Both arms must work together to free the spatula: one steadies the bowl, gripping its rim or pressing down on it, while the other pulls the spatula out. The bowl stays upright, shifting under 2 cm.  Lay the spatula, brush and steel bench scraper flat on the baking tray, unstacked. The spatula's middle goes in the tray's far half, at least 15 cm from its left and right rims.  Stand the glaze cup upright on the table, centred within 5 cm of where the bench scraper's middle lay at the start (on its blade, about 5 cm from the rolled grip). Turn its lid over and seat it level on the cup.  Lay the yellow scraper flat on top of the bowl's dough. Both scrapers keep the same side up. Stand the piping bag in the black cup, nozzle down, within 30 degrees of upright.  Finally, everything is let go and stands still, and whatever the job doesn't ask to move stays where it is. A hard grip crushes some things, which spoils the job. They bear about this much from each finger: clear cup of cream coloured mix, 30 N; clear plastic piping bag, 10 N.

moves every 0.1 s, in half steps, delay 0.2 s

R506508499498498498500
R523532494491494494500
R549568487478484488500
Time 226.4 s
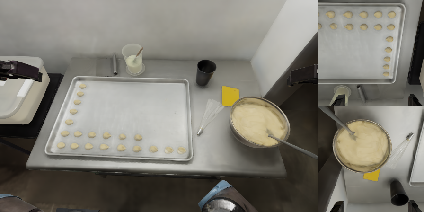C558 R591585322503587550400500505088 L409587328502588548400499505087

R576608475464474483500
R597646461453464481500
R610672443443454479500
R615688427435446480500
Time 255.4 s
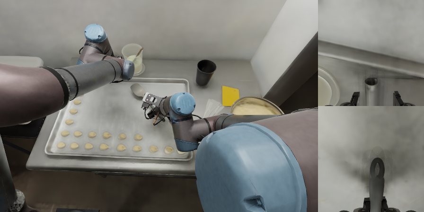C558 R493681358467584543421500439017 L433675422494594534401500483050

R500510498
R500510498
R502508498
R500508498
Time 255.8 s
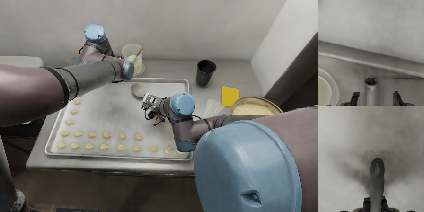C558 R493682358467584543421500439017 L433675422494594534401500483050

R500508498
R500510498
R502510498
R502510498
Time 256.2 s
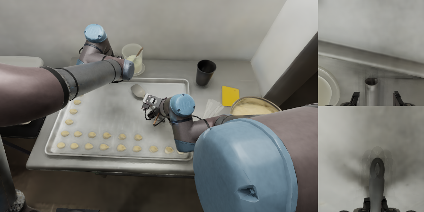C558 R493683358467584543421500439017 L433675422494594534401500483050

R503510496
R501510496
R500510498
R500510498
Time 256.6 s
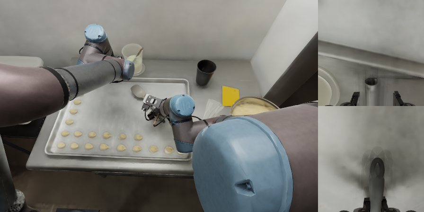C558 R493684358467584543421500439017 L433675422494594534401500483050

R500510498
R500510498
R500510498
R500510498
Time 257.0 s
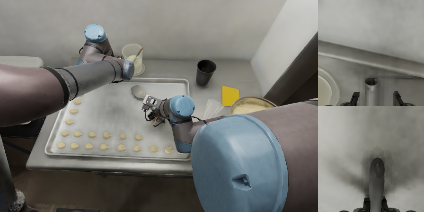C558 R493685358467584543421500439017 L433675422494594534401500483050

R500510498
R501510496
R501510496
R503510496
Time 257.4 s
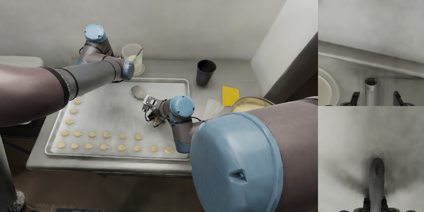C558 R493686358467584543421500439017 L433675422494594534401500483050

R502510498
R502510498
R500500500
hold
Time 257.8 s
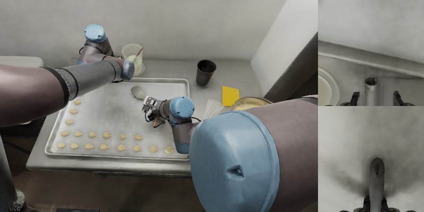C558 R493686358467584543421500439017 L433675422494594534401500483050

R500498500
R500496498
R500494498
R500494498
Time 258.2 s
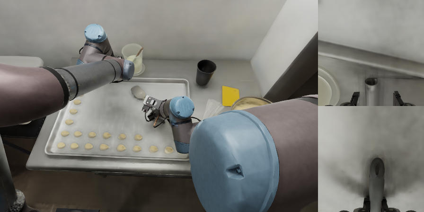C558 R493686358467584543421500439017 L433675422494594534401500483050

R500494500502500500519
R500494500502500500519
R500466500502500500519
R500438500502500500520
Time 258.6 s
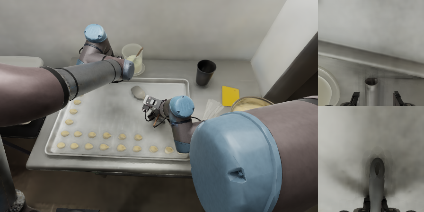C558 R493686358467584543421500439017 L433675422494594534401500483050

R508406491498504500477
R515382486494506501464
R540374469486518501464
R562374450477528502464
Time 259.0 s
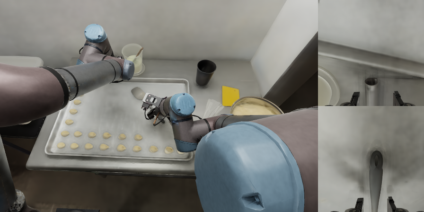C558 R493680358467584543420500439036 L433675422494594534401500483050

R581378435471536501477
R593382423465542502491
R601388417463546501500
R603388413461548501500
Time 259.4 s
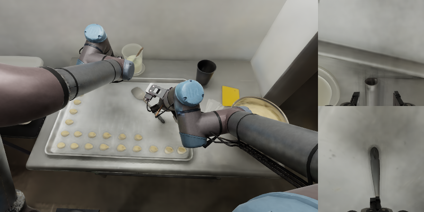C558 R499664353471587540415495448000 L433675422494594534401500483050

R579414435471536501500
R555442455482524501500
R531468473490514500500
R517484487494508501500
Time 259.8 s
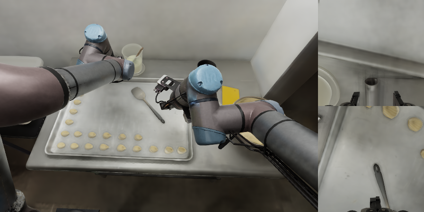C558 R510651344476592531407488465000 L433675422494594534401500483050

R507492495
R504496499
hold
hold
